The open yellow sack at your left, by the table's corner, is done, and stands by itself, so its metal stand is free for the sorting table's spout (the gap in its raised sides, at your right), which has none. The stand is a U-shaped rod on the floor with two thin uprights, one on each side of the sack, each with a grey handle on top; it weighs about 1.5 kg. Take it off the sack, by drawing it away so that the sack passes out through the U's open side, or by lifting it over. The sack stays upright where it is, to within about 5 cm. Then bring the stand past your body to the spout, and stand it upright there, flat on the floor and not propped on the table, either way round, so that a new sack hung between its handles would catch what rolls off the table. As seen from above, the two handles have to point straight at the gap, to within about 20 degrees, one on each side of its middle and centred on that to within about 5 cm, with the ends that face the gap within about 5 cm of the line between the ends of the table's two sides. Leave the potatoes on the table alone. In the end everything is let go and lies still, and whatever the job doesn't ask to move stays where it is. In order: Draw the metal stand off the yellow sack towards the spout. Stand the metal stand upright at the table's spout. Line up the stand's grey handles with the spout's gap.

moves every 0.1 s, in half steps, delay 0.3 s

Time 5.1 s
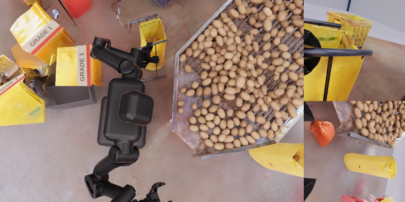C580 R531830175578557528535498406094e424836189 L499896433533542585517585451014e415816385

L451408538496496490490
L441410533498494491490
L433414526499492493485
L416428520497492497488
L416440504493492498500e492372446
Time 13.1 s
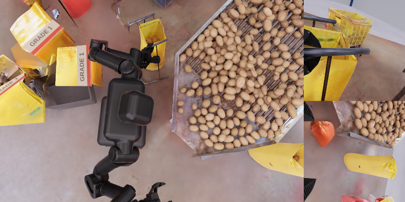C580 R531830175578557528535498406094e424836189 L501889428534544583523582447014e412816381

L488456516493502498490
L484446524493500498490
L478440530492498497490
L472436532492498497490
L464436534492498497490
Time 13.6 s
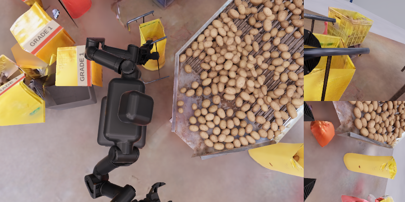C580 R531830175578557528535498406094e424836189 L500881430535547581524579443014e409808380

L456440535493498495490e478398474
L447444530495496497490e485390471
L440448528494496500490
L432454525496494501490
L426456522496494501490e501400449
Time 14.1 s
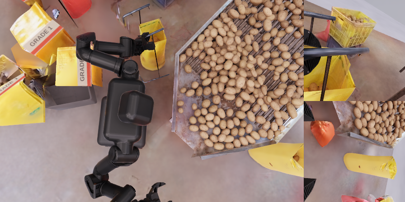C580 R531830175578557528535498406094e424836189 L492866438536552577528573438014e402789373

L424460516494494500490e509396450
L420462514496492501490
L413468507498490501490
L411472501500492503490e557376490
L404478490500492506490e567384498
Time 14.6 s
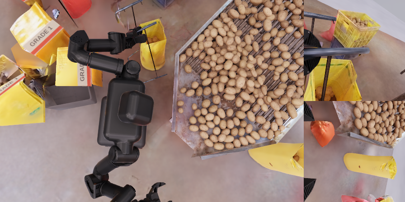C580 R531830175578557528535498406094e424836189 L477854441535555575532569435014e403762361

L400482486498492507490
L401486480498494504490
L401486477498494504490e542448493
L403488473500494503490e537458497
L404490469501496504490
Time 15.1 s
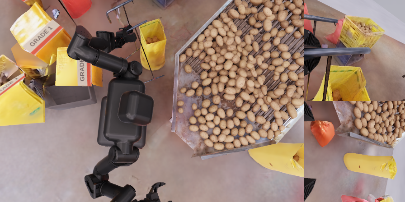C580 R531830175578557528535498406094e424836189 L462848438535555576533569435014e413742356

L407494467500496506490
L413494467500496503490e510488494
L424494471500498503490e508492503
L431496475500498503490
L442496482501498504490
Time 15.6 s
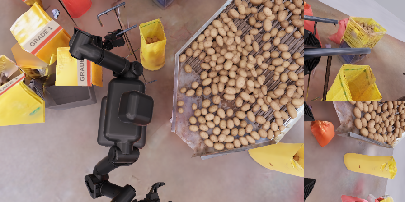C580 R531830175578557528535498406094e424836189 L446846429537555575531569434014e418735353

L447494488e506498516
L458494491501496502490e513494536
L464498495
L470498499
L474496504500494503490e506496510
